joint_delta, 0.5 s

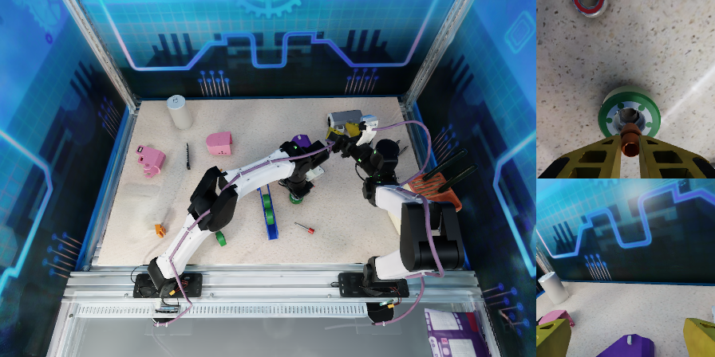R joints 1 84 34 49 -28 17, 416 -214 232, 87 50 -1, 47 -83 -30, 70. L joints -54 135 119 -66 -1 -4, 292 -91 56, 9 -9 -99, -77 -64 -1, 11. Camera -164 -8 951, 49 1 -87, 0 -100 -2

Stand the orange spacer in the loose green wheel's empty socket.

R500500500500500500501 L501500482521501499489
